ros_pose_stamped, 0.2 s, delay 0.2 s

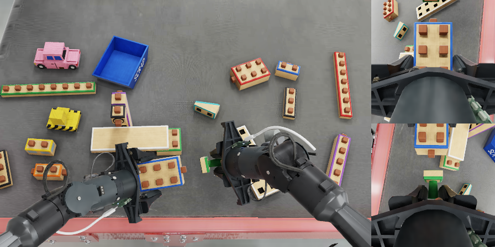R 265 -109 141, 36 33 -87, 89 17 43, 17. L 255 38 98, 44 -60 -67, -89 -16 -44, 63. Camera -6 -4 840, 46 -5 -88, -4 -100 3
right_pose: {position: {x: 0.2653, y: -0.1086, z: 0.1410}, orientation: {x: 0.594, y: 0.764, z: 0.247, w: 0.041}}
right_gripper: {position: 0.0174}
left_pose: {position: {x: 0.2553, y: 0.0382, z: 0.0978}, orientation: {x: 0.646, y: -0.645, z: 0.403, w: 0.064}}
left_gripper: {position: 0.0633}

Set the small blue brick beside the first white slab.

right_pose: {position: {x: 0.2635, y: -0.1087, z: 0.1370}, orientation: {x: 0.598, y: 0.763, z: 0.242, w: 0.033}}
right_gripper: {position: 0.0000}
left_pose: {position: {x: 0.2527, y: 0.0375, z: 0.0985}, orientation: {x: 0.645, y: -0.647, z: 0.401, w: 0.069}}
left_gripper: {position: 0.0224}
